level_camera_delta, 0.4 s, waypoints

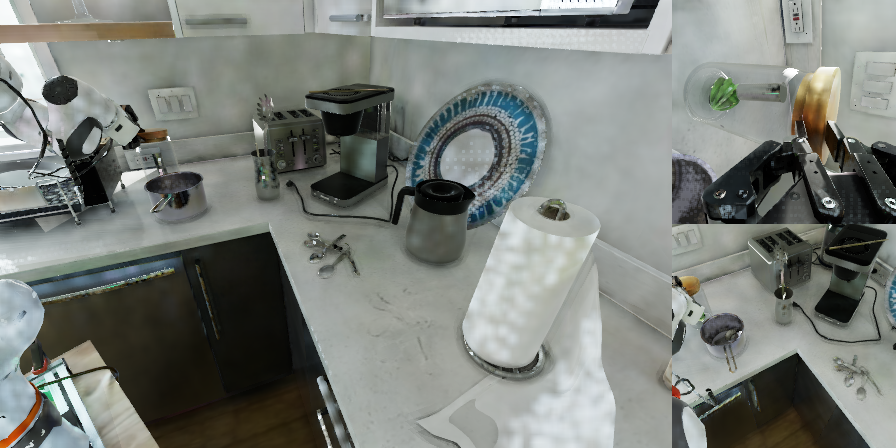R -628 300 1038, -10 53 84, -6 -85 53, 25. Camera 527, -1 53 85, 100 1 0

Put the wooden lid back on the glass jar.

R501505505507500501476
